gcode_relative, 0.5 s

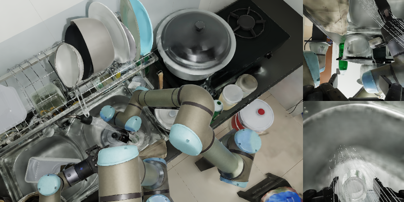R 386 147 -85, -31 -18 -93, -47 88 -2, 64. L 309 285 177, -4 -98 -18, 100 -4 0, 76. Camera 75 230 1264, 29 -20 -93, -57 -82 0

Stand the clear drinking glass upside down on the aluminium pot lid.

T1 G91 G1 X-0.3 Y-0.1 Z27.0 A0.0 B0.0 C0.0 S66.3
T2 G91 G1 X0.0 Y0.0 Z0.0 A0.0 B0.0 C0.0 S76.4
